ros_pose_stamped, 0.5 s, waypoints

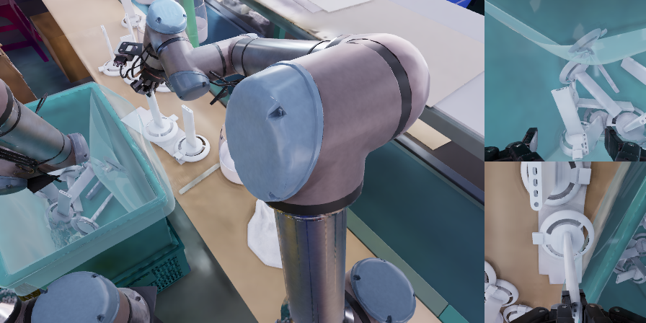R 575 227 201, 34 36 -87, -72 69 0, 11. L 500 604 10, 43 19 -88, -80 -38 -47, 76. Camera -112 13 749, 60 -6 -79, -6 -100 4
right_pose: {position: {x: 0.5752, y: 0.2266, z: 0.2009}, orientation: {x: -0.380, y: 0.889, z: 0.100, w: 0.236}}
right_gripper: {position: 0.0109}
left_pose: {position: {x: 0.4995, y: 0.6042, z: 0.0104}, orientation: {x: -0.819, y: 0.520, z: -0.135, w: 0.201}}
left_gripper: {position: 0.0764}

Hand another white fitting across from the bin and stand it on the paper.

right_pose: {position: {x: 0.5755, y: 0.2262, z: 0.2008}, orientation: {x: -0.380, y: 0.889, z: 0.100, w: 0.236}}
right_gripper: {position: 0.0000}
left_pose: {position: {x: 0.5133, y: 0.6418, z: -0.0713}, orientation: {x: -0.905, y: 0.355, z: -0.130, w: 0.196}}
left_gripper: {position: 0.0759}
